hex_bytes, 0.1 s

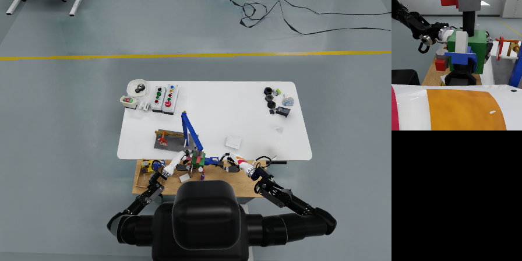R 125 1065 331, -97 26 -3, -3 1 100, 24, tips -70 112 181, -80 167 200, -69 120 144, -87 119 134, -108 124 126. L -7 1079 350, 97 -15 -17, 17 -3 99, 64, tips -1 129 174, 1 212 182, 17 144 132, 32 153 122, 53 161 116. Camera 1237, 0 90 44, 100 1 0

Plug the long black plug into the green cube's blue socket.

7F88037FA7FB8088079748008008008008008008008008008008008008008008007FF7FF7FA8008008007C5800800800800800800800800800800800800800800800
